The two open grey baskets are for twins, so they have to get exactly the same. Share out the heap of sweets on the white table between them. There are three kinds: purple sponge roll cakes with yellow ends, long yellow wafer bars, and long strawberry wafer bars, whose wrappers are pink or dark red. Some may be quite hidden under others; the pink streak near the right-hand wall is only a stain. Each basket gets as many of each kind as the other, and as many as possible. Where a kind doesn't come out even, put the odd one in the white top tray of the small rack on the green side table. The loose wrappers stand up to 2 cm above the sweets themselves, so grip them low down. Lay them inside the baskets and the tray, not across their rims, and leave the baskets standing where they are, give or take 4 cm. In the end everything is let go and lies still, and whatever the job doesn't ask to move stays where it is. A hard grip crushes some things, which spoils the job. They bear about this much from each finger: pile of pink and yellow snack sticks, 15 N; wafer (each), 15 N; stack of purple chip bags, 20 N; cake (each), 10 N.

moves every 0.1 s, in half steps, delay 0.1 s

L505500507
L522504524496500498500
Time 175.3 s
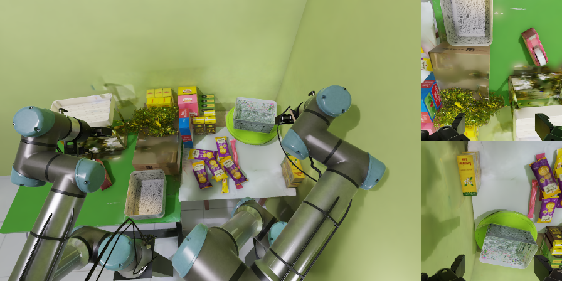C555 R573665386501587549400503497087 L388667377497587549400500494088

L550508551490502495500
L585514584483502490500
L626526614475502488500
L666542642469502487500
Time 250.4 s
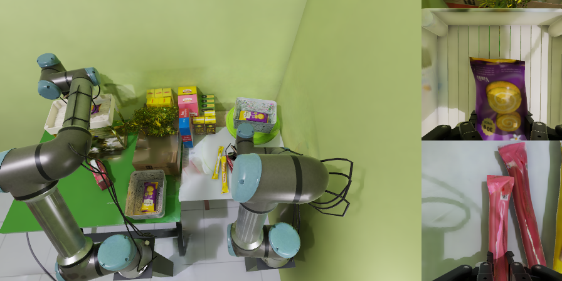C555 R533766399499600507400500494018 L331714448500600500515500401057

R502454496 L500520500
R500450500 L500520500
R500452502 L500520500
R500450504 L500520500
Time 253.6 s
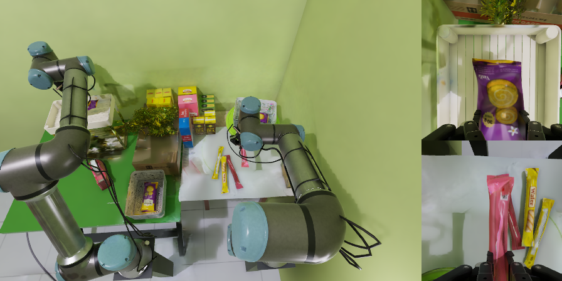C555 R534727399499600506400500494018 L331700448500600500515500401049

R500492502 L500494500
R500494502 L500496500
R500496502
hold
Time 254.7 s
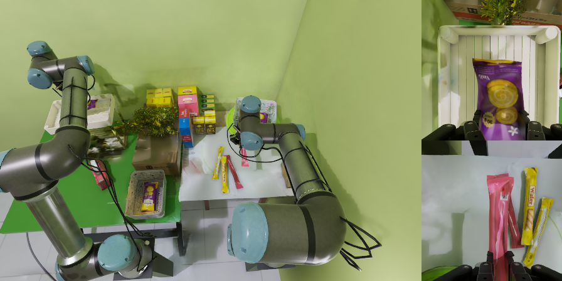C555 R533726399499600507400500494018 L331700448500600500515500401049

L500538500
L500540498
L500540498
L500542498
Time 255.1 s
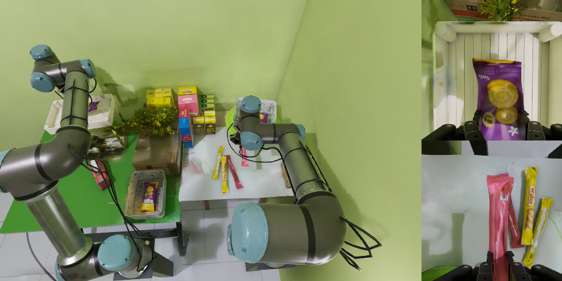C555 R533726399499600507400500494018 L331704448500600500515500401049

L500542500
L500542500
L500542500
L500542500
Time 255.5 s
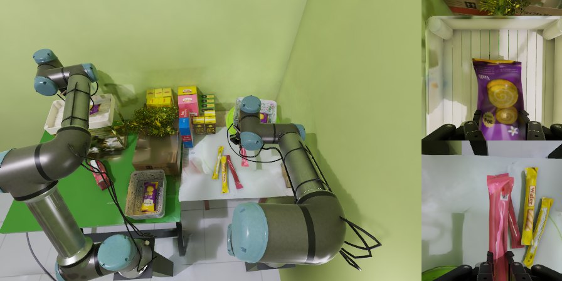C555 R533726399499600507400500494018 L331709448500600500515500401049

L500534500498500500521
L500526500498500500521
L500518500498500500521
L500514500498500500521
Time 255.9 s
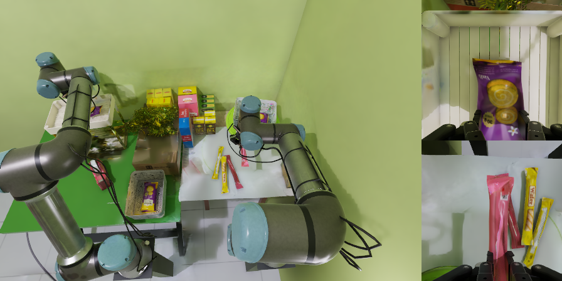C555 R533726399499600507400500494018 L331712448500600500515500401050

L500510500498500500519
L500508500
L500508500
L500506498
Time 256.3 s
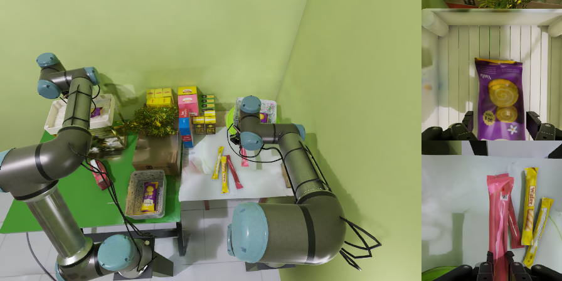C555 R533726399499600507400500494018 L331713448500600500515500401070

hold
hold
hold
hold
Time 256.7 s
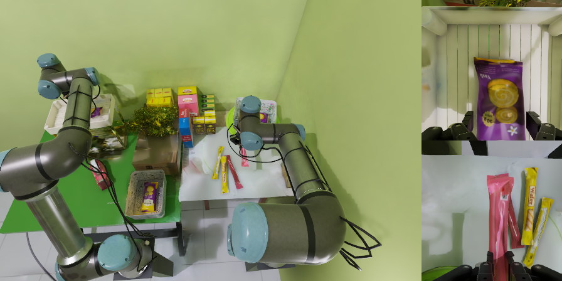C555 R533726399499600507400500494018 L331714448500600499515499401070

hold
L502486502
L502476502
L500464502
L500456502
L500452502
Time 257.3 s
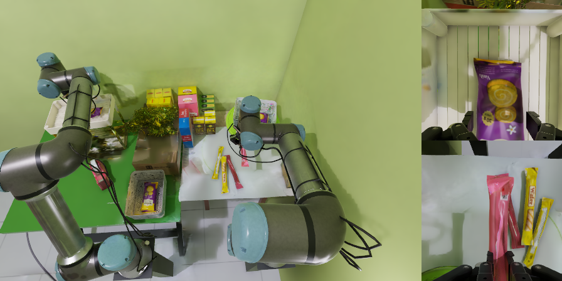C555 R533726399499600507400500494018 L331712448500600499515499401070

L500452502
L500450500
L500450500
L500450500
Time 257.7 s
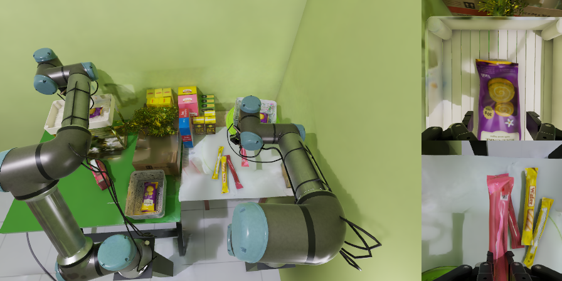C555 R533726399499600507400500494018 L331707448500600499515499401070

L500448500
L500448502
L500448502
L500460502
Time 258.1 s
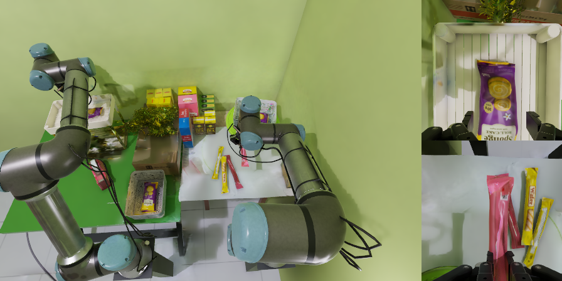C555 R533726399499600507400500494018 L331701448500600499515499401070

L500474502
L500486502
L500492502
L500496500
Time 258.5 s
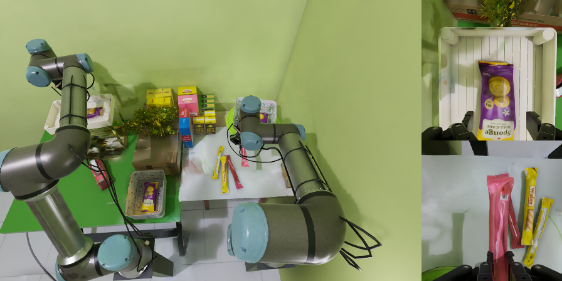C555 R533726399499600507400500494018 L331698448500600499515499401070

hold
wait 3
R502498502500502500500
R503498506500508500500
R507494517500514500500
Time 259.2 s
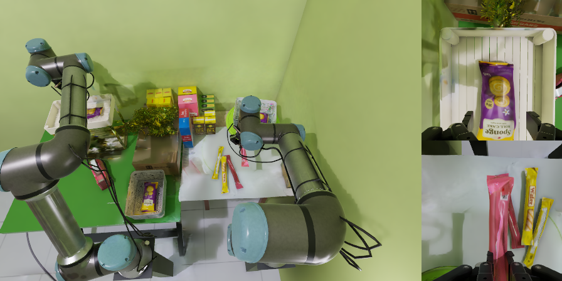C555 R533726399499600507400500494018 L331697448500600499515499401070

R510492527498524500500
R514490539498534500500
R519486552498546500500
R522484562498554500500
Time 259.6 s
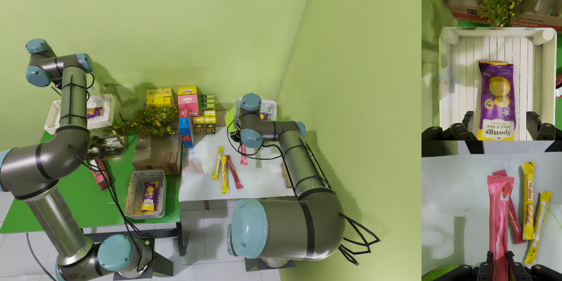C555 R534725402500600507400500503018 L331698448500600499515499401070

R528484573498564500500
R531484581496570500500
R534484587496578500500
R538484594498584500500
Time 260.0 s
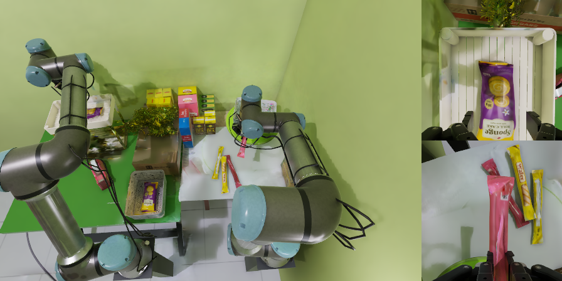C555 R537723410502600506404500528018 L331697448500600499515499401070

R539486600498588498500
R543488602498592498500
R545490604498594498500
R547492605500594498500
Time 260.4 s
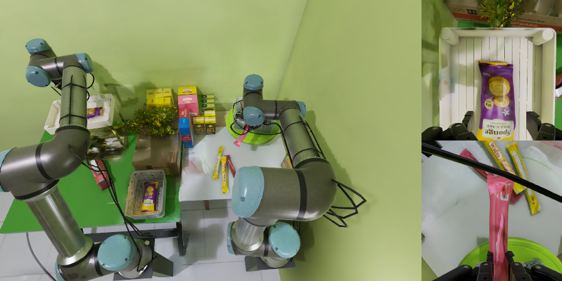C555 R542721422504600504420501560018 L331697448500600499515499401070

R547496605500594498500
R549498603500594496500
R549502601500592496500
R547504597500590496500
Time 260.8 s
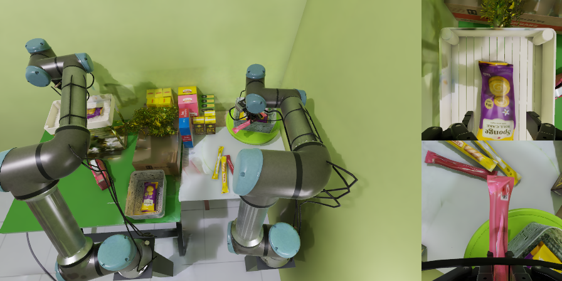C555 R547720434506600502449501586018 L331697448500600499515499401070

R546508591500586496500
R545510584502582496500
R541510578502576496500
R538512570502568496500
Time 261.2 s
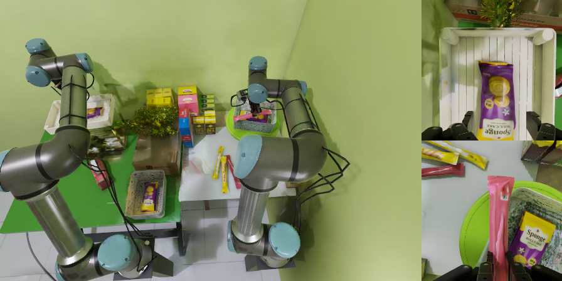C555 R553720447508600500487501599018 L331697448500600499515499401070

R535512561502560496500
R530512551500550496500
R524510540500540496500
R518508528500530498500
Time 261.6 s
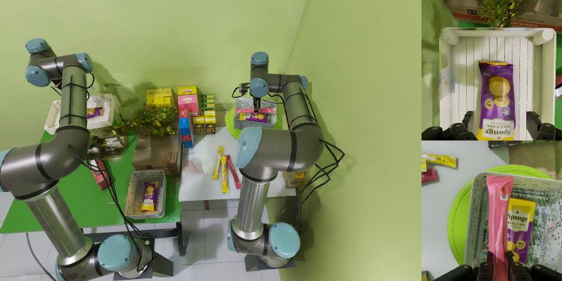C555 R557721453510600499509500600018 L331697448500600499515499401070

R512506517500518498500
R507504511500510500500
R504504504
R502504502
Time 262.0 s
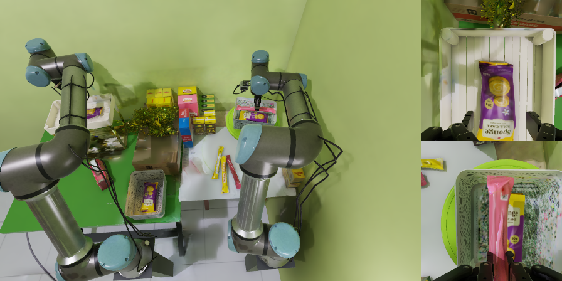C555 R558721456510599498518500598018 L331697448500600499515499401070

R502504500
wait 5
L512502505502504500500
L545504516502510500500
L600510531504522500500
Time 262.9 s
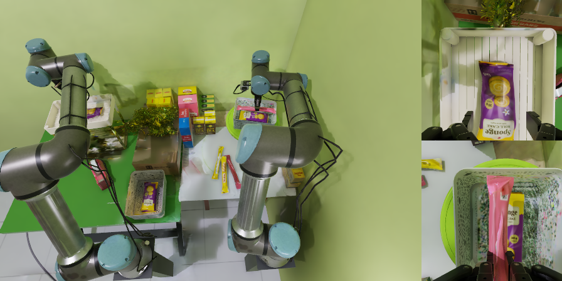C555 R559722456510599498519500598018 L331698448500600499515500401070

L669512545504536500500
L738516552506552499500
L705514541506544499500
L756520535506554499500
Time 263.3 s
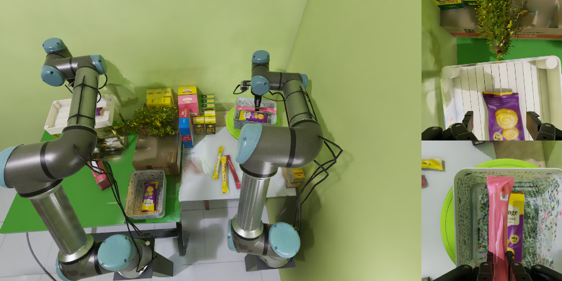C555 R559722456510599498519500598018 L348700453500600501502501400070

L805526522508566499500
L754520513506554501500
L808528494508566499500
L730520487506550499500
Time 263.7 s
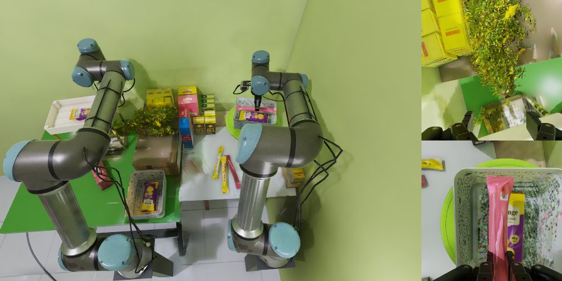C555 R559722456510599498519500598018 L380703457501600503478504403070

L787528462508564499500
L718522464506550499500
L779530433508564499500
L714524441506550499500
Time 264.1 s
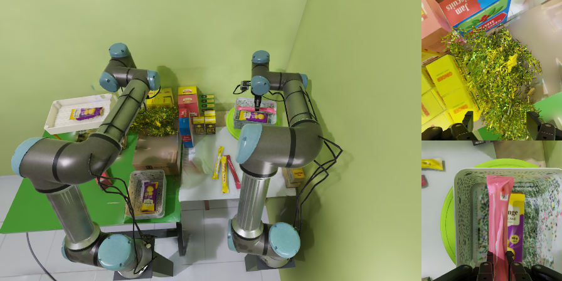C555 R559722456510599498519500598018 L411706454502600506456506411070

L772532404506566497500
L708524421506550499500
L756534379506566497500
L694526401506550497500
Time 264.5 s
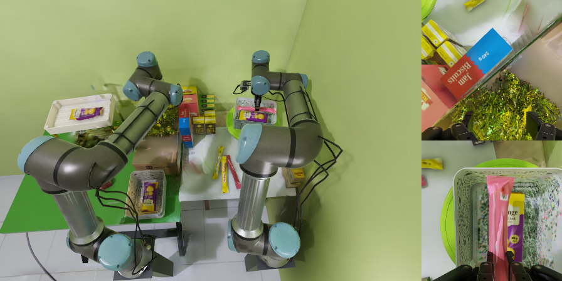C555 R559722456510599498519500598018 L441710445505600508436509424070

L734536357506564497500
L677528386506550497500
L709536342506564497500
L656528376504548496500
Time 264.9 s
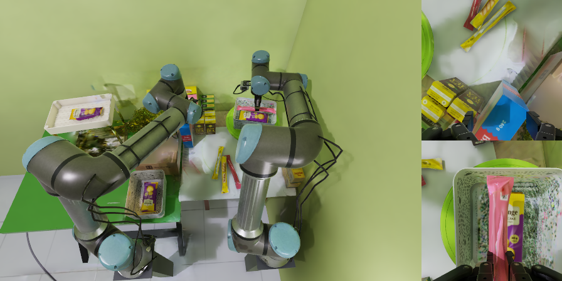C555 R559722456510599498519500598018 L467714431508599508420511442070

L678536335506560497500
L685542304507568495500
L647534337506556497500
L643536316507560495500
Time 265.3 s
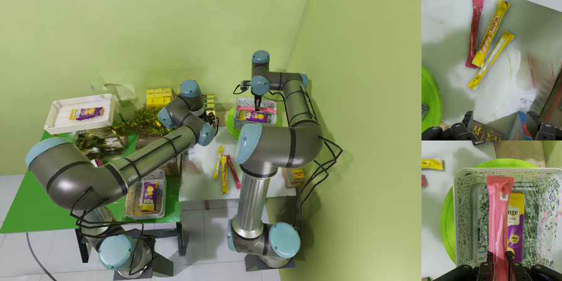C555 R559722456510599498519500598018 L488719413511599508408514463070

L627536315505558494500
L615536314505556494500
L596532332504550496500
L570524368504540496500
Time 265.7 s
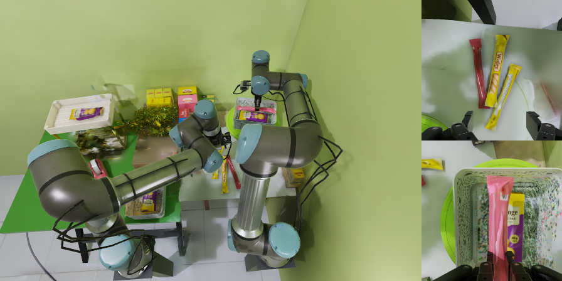C555 R559722456510599498519500598018 L505723391515599507402516487070

L542516413502526498500
L523508448502516498500
L511504473500508498500
L505500486
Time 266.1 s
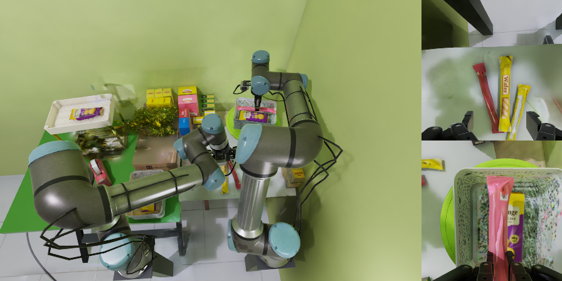C555 R559722456510599498519500598018 L511726378517598506401517500070

L503498494
L502498496
hold
hold
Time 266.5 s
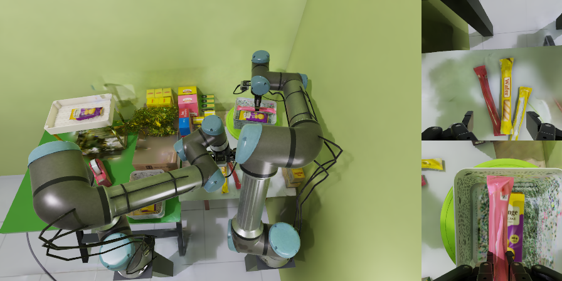C555 R559722456510599498519500598018 L512726377518598506402518501070

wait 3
L502518502
L506560505
L505616507
L504664504
L496682500
L492662497
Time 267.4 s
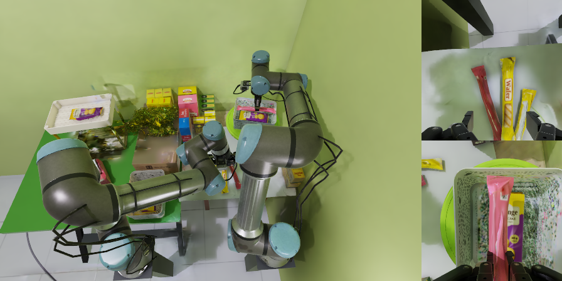C555 R559722456510599498519500598018 L513737378518598506402518501070

L490616497
L492574497
L494540499
L496522500
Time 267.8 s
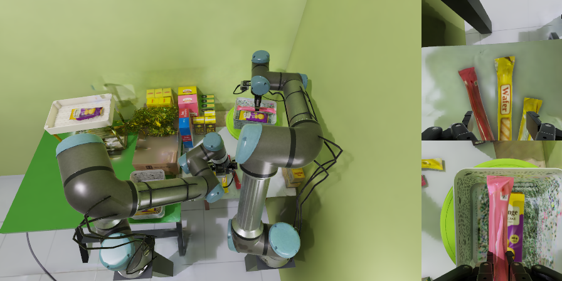C555 R559722456510599498519500598018 L512752377518598506402518501070

L498512500
L498506500
L498504500
hold
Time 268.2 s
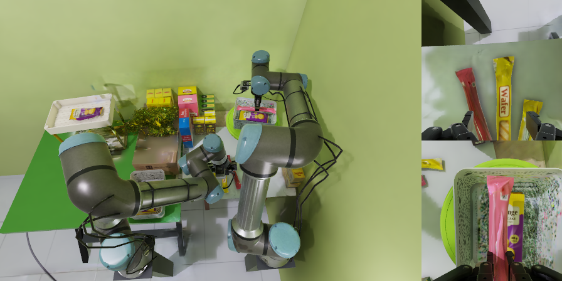C555 R559722456510599498519500598018 L512754377518598506402518501070

hold
hold
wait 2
R498508502 L502504500500500500473
R498518502500500502500 L502508500500500500473
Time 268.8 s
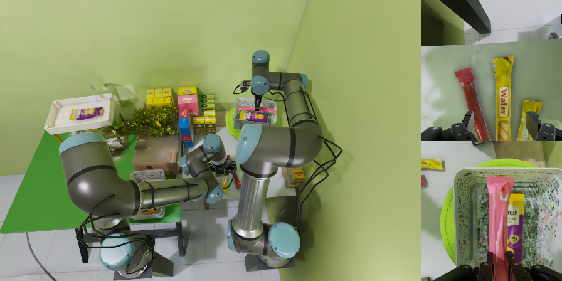C555 R559722456510599498519500598018 L511754377518598506402518501070

R496526504502500504500 L502514500500500502473
R494534503501500508500 L502516500
R496540502501500506500 L502518500500500502481
R498540502 L502520500
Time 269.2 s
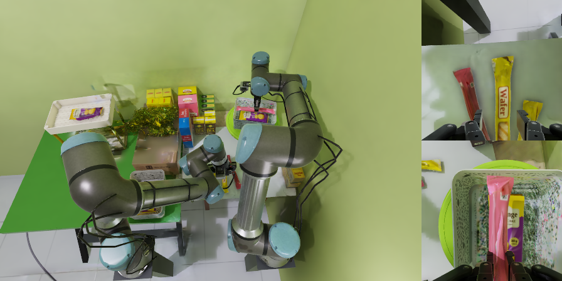C555 R558724456509600499519500598018 L511756377517598506401517501045

R500542500 L504520500
R502542500 L504520500498500500500
R502542498 L504520500
R502542498 L504520500
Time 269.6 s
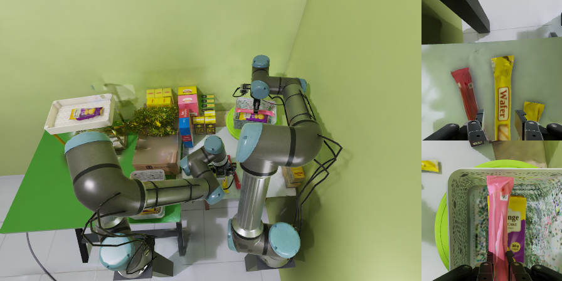C555 R558728457507600499519500598018 L512758377517598506401517501043

R502540498 L504520500
R502540498 L502520500496500500500
R502540498 L502520498
R502542500 L502520498
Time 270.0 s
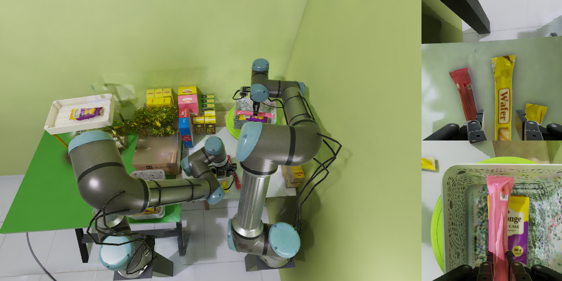C555 R558733457507600499519500598018 L512760377517598505401517500043

R502534500498500500512 L504520500
R502524500498500500512 L504520500
R502516498498500500512 L504520500
R500510498500500500512 L502520500
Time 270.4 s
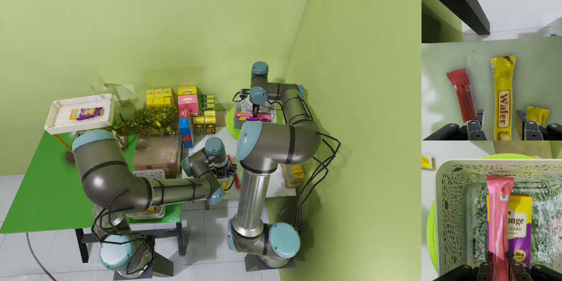C555 R558736457507600499519500598023 L512763377517599504401517500043

R500496498 L502520500
R500484498 L502520498
R500472498 L502520498
R502460498 L500520498
